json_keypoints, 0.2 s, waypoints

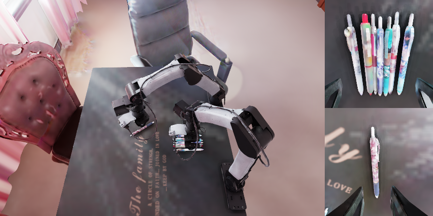R 416 -71 67, -2 -1 -100, 54 -84 -1, 37. L 174 18 52, -1 1 -100, 0 -100 -1, 97. Camera 316 455 948, -1 -57 -82, -100 2 0
{"right": {"points": [418.1, -69.7, 187.4, 400.2, -46.5, 67.6, 431.2, -94.6, 67.3]}, "left": {"points": [175.5, 16.8, 171.7, 174.0, -40.4, 51.1, 174.2, 76.9, 52.4]}}

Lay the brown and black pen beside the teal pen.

{"right": {"points": [418.3, -69.7, 187.5, 400.0, -46.3, 67.7, 431.3, -94.8, 67.3]}, "left": {"points": [177.1, 14.4, 176.9, 176.2, -43.9, 56.5, 176.1, 74.3, 57.4]}}
